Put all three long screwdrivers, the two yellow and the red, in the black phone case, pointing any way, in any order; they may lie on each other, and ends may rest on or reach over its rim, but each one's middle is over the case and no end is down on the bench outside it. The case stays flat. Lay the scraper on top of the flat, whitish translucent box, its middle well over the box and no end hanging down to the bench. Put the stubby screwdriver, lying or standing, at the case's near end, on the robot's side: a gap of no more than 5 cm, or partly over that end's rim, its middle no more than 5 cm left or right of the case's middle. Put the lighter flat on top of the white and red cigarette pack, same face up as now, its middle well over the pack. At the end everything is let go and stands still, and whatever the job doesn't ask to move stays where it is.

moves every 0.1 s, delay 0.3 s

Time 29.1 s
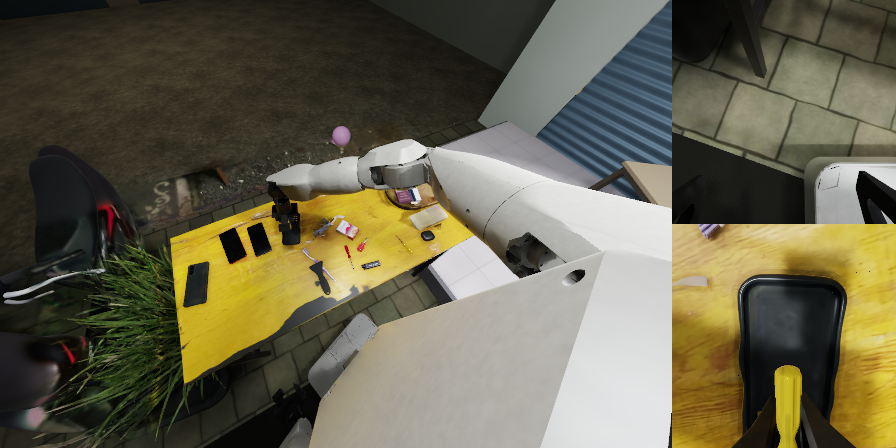C560 R449696358502599486401500485013e546601343 L444806196458582540570501571089e486654178 E455560

R499508499
R499506498
R499503499
R501502499
R501502500
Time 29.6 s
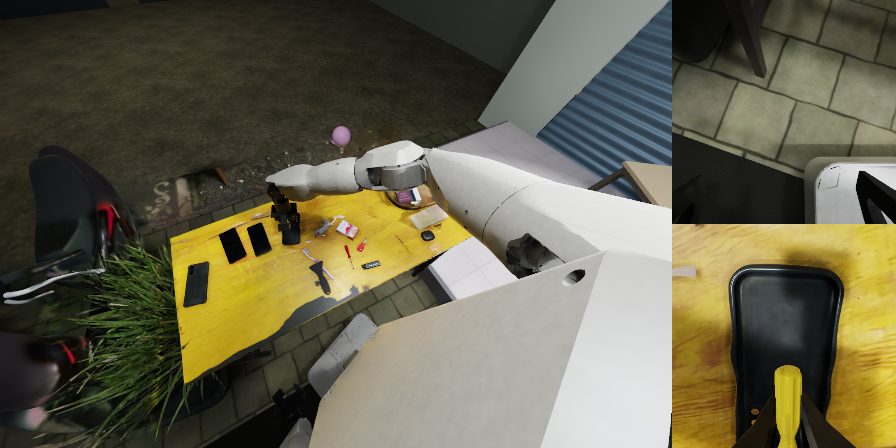C560 R448698360501599486401499485013e545602342 L444806196458582540570501571089e486654178 E455560

hold
R501502499
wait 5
R501508499500502500490
R503514498
R505517496500503499490
R503512496
R500509497
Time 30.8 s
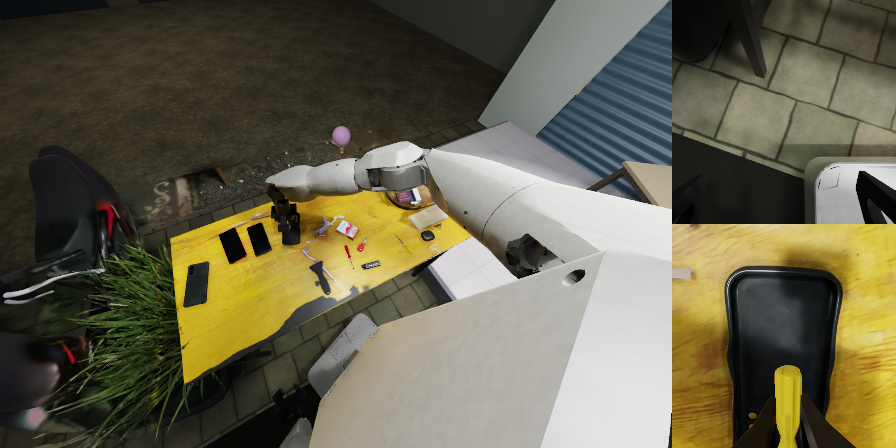C560 R448699359501599486401499486013e544602342 L444806196458582540570501571089e486654178 E455560

R498508499
R498508500
R499508500
R499509498
R500510498
